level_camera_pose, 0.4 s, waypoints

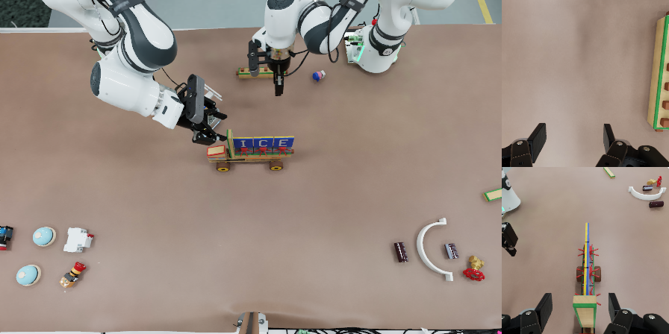R -94 774 411, 71 70 3, 3 1 -100, 66. L 80 909 651, 4 100 -2, -2 3 100, 66. Camera 1038, -2 94 35, 100 2 0
R477693353571570503503501400066 L520727413504600498498503600066

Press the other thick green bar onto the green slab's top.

R472695352581559502502500400066 L514733428502600499499501600066
